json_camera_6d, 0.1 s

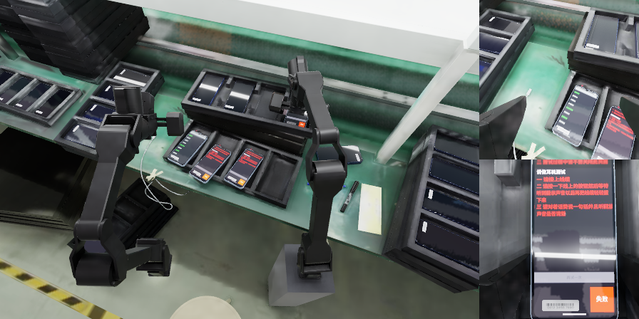R 202 -157 929, 14 18 97, 95 26 -19, 73. L -243 -117 773, 3 -31 95, 100 2 -2, 86. Camera 866, -2 -53 -85
{"right": {"position": [0.202, -0.157, 0.929], "rotation": [0.290, -0.947, 0.135, 0.947, 0.264, -0.185], "gripper": 0.073}, "left": {"position": [-0.243, -0.117, 0.773], "rotation": [0.008, -0.949, -0.314, 1.000, 0.016, -0.024], "gripper": 0.086}}

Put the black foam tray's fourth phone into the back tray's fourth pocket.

{"right": {"position": [0.203, -0.156, 0.930], "rotation": [0.286, -0.947, 0.146, 0.949, 0.258, -0.184], "gripper": 0.086}, "left": {"position": [-0.243, -0.117, 0.773], "rotation": [0.007, -0.949, -0.315, 1.000, 0.016, -0.025], "gripper": 0.086}}
